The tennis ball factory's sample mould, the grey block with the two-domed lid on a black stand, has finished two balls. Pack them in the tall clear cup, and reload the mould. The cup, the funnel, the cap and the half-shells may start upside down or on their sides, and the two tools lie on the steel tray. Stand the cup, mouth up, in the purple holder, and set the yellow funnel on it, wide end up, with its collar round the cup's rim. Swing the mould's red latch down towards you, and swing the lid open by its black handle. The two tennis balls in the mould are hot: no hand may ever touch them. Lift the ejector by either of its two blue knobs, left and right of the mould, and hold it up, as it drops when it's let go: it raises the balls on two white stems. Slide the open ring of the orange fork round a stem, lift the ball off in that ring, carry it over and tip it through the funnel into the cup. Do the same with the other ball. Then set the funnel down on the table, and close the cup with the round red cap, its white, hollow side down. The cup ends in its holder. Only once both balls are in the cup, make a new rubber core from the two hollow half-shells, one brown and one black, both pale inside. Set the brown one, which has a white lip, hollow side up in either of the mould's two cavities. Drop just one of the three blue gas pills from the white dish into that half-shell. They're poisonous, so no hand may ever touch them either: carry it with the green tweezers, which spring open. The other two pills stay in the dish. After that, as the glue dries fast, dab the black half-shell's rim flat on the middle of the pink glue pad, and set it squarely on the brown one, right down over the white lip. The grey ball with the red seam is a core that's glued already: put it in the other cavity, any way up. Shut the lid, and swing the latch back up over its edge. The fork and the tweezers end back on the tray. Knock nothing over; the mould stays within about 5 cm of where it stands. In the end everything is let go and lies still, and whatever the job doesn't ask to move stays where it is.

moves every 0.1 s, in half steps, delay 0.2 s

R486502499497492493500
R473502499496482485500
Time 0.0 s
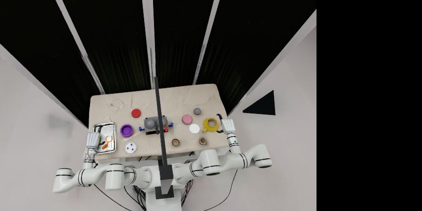C560 R602785378448571548498443582109e622716301 L399783359547565560498433574106e381722281

R449504498491468474500
R435508496488460463500
R427506495487454462485
R427508492487454462485
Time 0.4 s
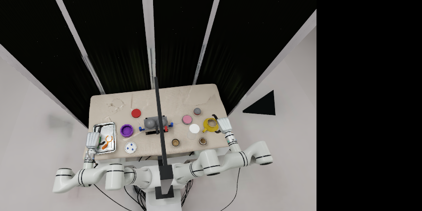C560 R592786378454582534471450582109e621710305 L399783359547565560498433574106e381722281

R428508491488456460500
R427508490488456460500
R430508490488454460500
R430508490487454462500
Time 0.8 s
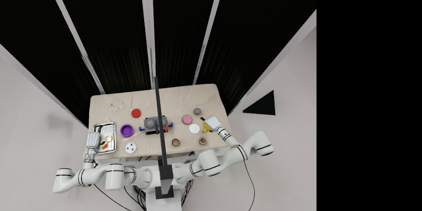C560 R577788376472595514435470570095e616697313 L399783359547565560498433574106e381722281

R440508489489460465500
R448506490490464469500
R467504494494476479500
R480500498497484487500
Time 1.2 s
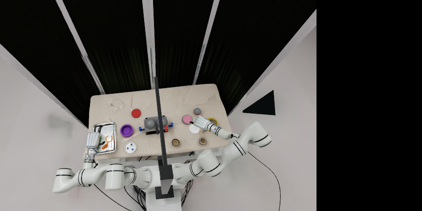C560 R564790374494600501412495548095e610688319 L399783359547565560498433574106e381722281

R492502499499494493500
hold
hold
hold
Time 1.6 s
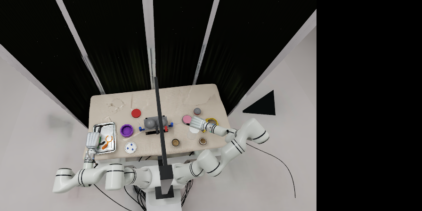C560 R562790374501600500409501542095e607685321 L399783359547565560498433574106e381722281

hold
R500510500
R502520499
R502526499
R500526500
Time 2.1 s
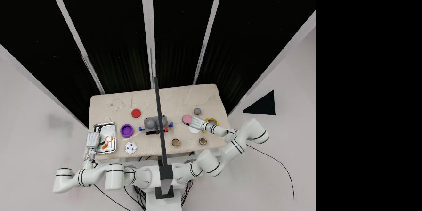C560 R562792374501600500409501542095e608686321 L399783359547565560498433574106e381722281

R498522501
R500512500
R500510500
R500514500
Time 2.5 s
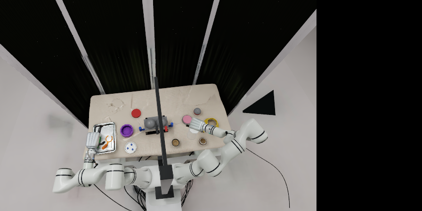C560 R562796373501600500409501542095e609691323 L399783359547565560498433574106e381722281

R500516500
R501514502
R501514502
R500508500
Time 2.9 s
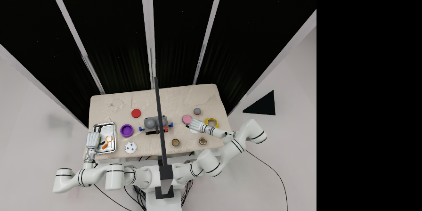C560 R562799373501600500409501542095e610693324 L399783359547565560498433574106e381722281

R498502501498500501461
R498500501500500500461
R500500503502498499487
R500500500501500502487
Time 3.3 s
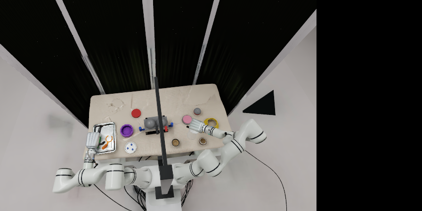C560 R562800373500600499409501542073e610694324 L399783359547565560498433574106e381722281

R500500500500500500487
hold
hold
hold
